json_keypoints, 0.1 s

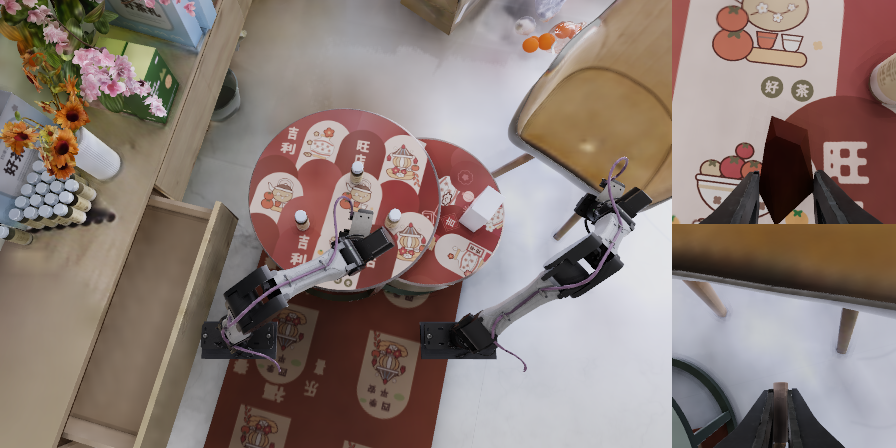R 391 -725 11, 51 -17 -84, -47 -87 -11, 7. L 274 -25 78, 51 -8 -86, -16 -99 -1, 28. Camera 6 31 1262, 25 0 -97, 0 -100 0
{"right": {"points": [329.8, -704.3, 112.0, 397.8, -713.2, 12.6, 385.1, -736.6, 9.7]}, "left": {"points": [212.7, -15.6, 180.9, 269.9, -48.5, 77.9, 277.8, -1.5, 78.3]}}

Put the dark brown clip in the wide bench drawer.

{"right": {"points": [337.1, -709.3, 147.5, 410.0, -727.1, 53.3, 400.9, -744.9, 51.8]}, "left": {"points": [215.8, -18.0, 208.2, 285.2, -41.5, 112.6, 288.3, -21.8, 112.1]}}
